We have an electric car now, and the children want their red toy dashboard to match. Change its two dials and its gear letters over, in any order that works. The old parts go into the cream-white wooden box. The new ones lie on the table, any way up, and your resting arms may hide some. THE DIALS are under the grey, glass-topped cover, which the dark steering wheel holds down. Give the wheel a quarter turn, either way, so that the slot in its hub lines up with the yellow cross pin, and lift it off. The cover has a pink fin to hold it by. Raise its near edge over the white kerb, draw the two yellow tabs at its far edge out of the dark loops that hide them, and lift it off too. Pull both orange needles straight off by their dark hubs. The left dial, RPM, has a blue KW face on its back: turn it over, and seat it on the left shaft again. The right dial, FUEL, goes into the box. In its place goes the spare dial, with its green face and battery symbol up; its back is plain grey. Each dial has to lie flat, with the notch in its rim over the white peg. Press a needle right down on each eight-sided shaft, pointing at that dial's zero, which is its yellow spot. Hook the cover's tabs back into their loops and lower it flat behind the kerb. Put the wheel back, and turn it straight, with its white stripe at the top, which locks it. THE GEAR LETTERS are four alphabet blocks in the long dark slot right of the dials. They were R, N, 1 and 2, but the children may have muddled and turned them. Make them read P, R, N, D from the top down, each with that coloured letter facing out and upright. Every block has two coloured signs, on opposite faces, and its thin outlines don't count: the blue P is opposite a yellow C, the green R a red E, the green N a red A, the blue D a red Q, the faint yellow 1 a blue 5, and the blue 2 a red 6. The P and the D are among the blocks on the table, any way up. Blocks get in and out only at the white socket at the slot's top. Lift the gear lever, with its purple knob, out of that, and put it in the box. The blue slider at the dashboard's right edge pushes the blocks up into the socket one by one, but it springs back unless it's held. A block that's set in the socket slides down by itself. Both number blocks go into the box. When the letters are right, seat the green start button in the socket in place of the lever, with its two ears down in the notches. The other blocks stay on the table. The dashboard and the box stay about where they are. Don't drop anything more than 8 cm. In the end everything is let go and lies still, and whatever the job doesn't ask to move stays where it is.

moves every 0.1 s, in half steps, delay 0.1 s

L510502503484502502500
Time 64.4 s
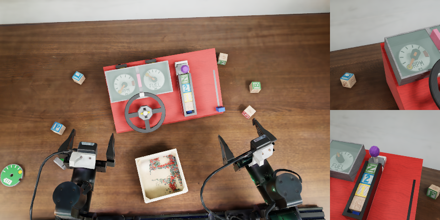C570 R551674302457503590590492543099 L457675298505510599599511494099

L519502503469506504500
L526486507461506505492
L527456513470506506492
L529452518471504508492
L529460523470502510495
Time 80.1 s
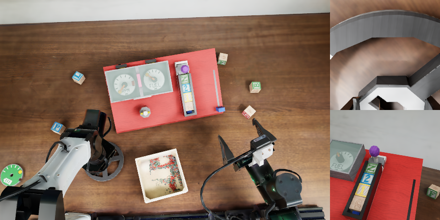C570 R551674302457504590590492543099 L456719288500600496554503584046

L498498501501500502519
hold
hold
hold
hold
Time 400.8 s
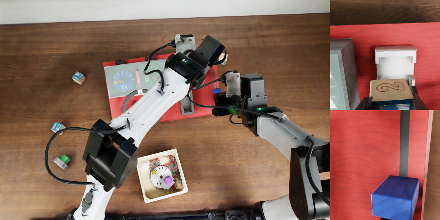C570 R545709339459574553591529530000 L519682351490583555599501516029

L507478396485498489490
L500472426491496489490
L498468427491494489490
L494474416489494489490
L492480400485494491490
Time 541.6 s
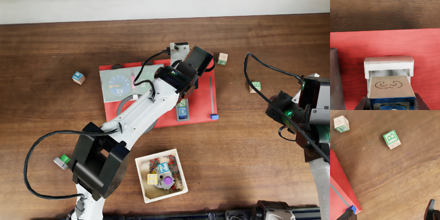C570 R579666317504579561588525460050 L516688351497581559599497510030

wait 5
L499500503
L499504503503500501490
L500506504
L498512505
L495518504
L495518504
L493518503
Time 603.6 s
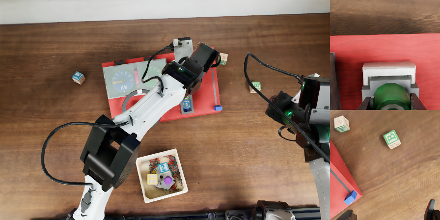C570 R579666317504579561588526460050 L518689358491576564598497517026

L503500497
L501500497502500504490
L500502500504500505490
L498504501507498506490
L494504502510498509490
L494504502508498510490
L496506502506496509490
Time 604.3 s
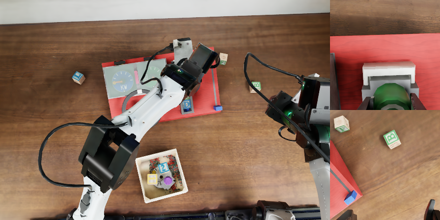C570 R579666317504579561588526460050 L518689358492575566599496516026

L496506502503496507490
L496506502503496507490
L496506502503496507490
L496506502503496507490
L496506502503496507490
L496506502502498506490
L497508503
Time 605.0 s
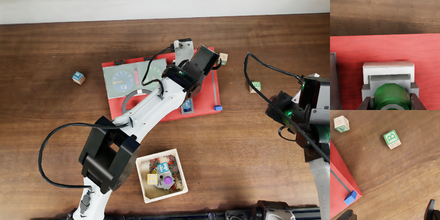C570 R579666317504579561588526460050 L518689358491574567599498517026

L495508504
L497508503
L495508504
L497506503
L497506503
L497506503
L494506502
L494508502501498502490
L493510503
L491510504
L491510504
L493510503
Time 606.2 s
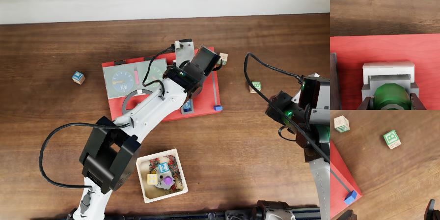C570 R579666317504579561588526460050 L518689358490573568599498517026

L493510503
L493510503
L493510503
L494510502
L494510502
L494510502
L494510502
L494510502
L494510502
L493510503
L496510500
L496510500499500503522
L496510500499500503522
L496510500499500503518
L491506493
L491506493
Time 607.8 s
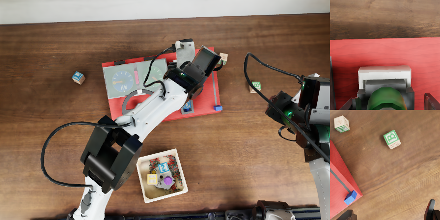C570 R579666317504579561588526460050 L519690359490572569599498517047

L491506495
L493506494
L493506494
L495494483
L497482471
L507454469
L506434467507498495500
L505432474507498495500
L503432490510498494500
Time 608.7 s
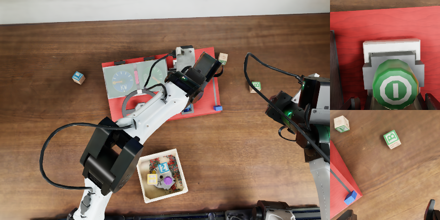C570 R579666317504579561588526460050 L518693353487575565599503516048

L503436501512496493500
L502438504512496493500
L502436504514496492500
L502436506514496492500
L500440504512496493500
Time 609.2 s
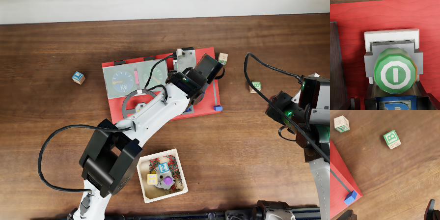C570 R579666317504579561588526460050 L519692351487576564599503516048

L501450508512496493500
L504470509509498494500
L509492507
L511502506
L513502505
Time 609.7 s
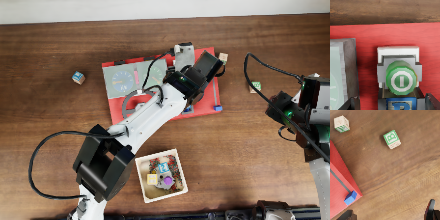C570 R579666317504579561588526460050 L517684351487572568598501518048

L511502506
L510506504
L507512501
L506514500
L504514500
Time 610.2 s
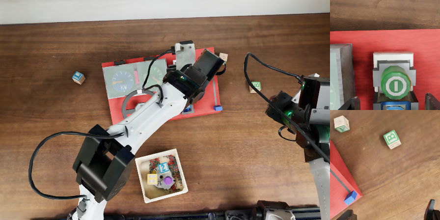C570 R579666317504579561588526460050 L518683352488572569598499518048

L504512498
L502512499
L500512500
L500510500
L500508500
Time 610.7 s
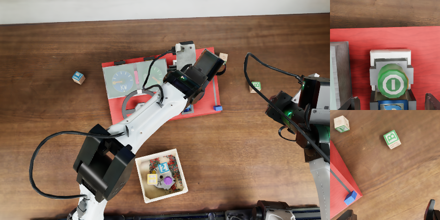C570 R579666317504579561588526460050 L519684352489572568598499517048

hold
hold
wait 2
L504474477493500499500
L509448453484502498500
L513434436475502493500
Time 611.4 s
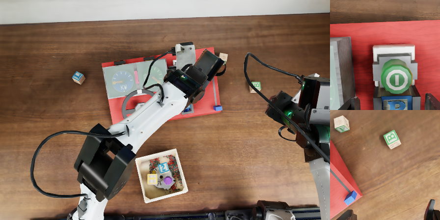C570 R579666317504579561588526460050 L518684350487575565598502517048

L523428428474502485500
L520442432474500483500
L514456438478498483500
L511466448481496484500
L509476458484496487500
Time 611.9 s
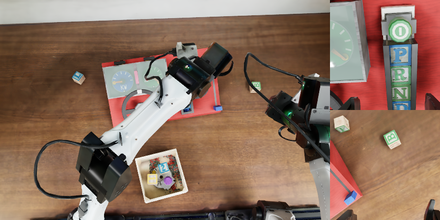C570 R579666317504579561588526460050 L518675338489587548599504516048

L509482464489496489500
L508494467490498491500
L504498466489498494500
L501498465490498496500
L500496468490498496500
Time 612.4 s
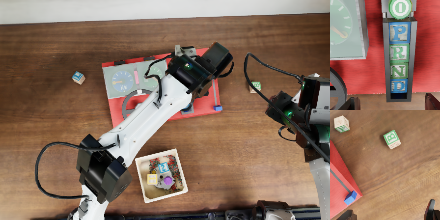C570 R579666317504579561588526460050 L519674333491591541598502517048

L500496468491498495500
L500496468491498495500
L497494471492498497500
L496494474
L498490479
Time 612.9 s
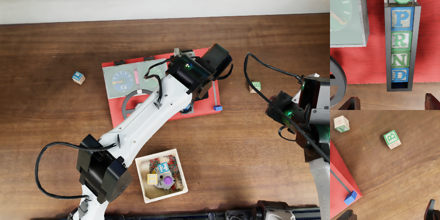C570 R579666317504579561588526460050 L519675331492593536598501518048

L497490482
L497488482
L498488484
L498488486
L498488490
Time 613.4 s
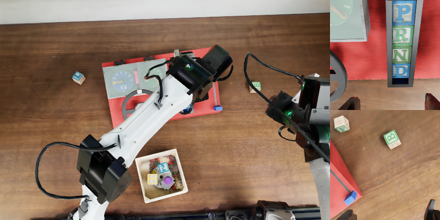C570 R579666317504579561588526460050 L519675329492594534598502518048

L497488493
L496494495
L497502497
L497506497
L499506498
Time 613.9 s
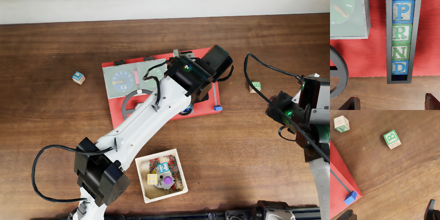C570 R579666317504579561588526460050 L519673328493593535598500519048

hold
hold
hold
hold
hold
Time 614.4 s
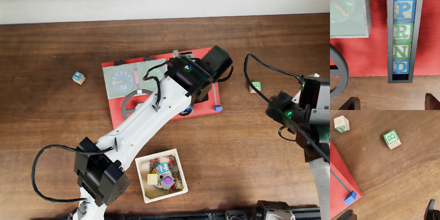C570 R579666317504579561588526460050 L519673328493593535598500519048

hold
hold
hold
hold
hold
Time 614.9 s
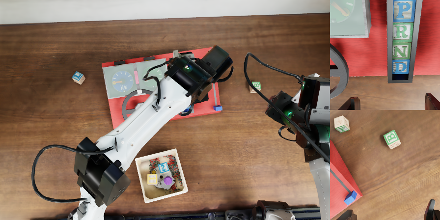C570 R579666317504579561588526460050 L519673328493593535598500519048

hold
hold
hold
hold
hold
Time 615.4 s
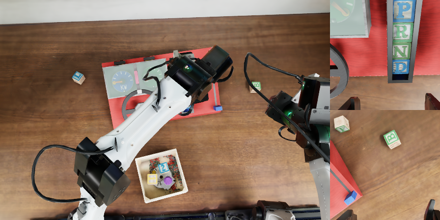C570 R579666317504579561588526460050 L519673328493593535598500519048

done
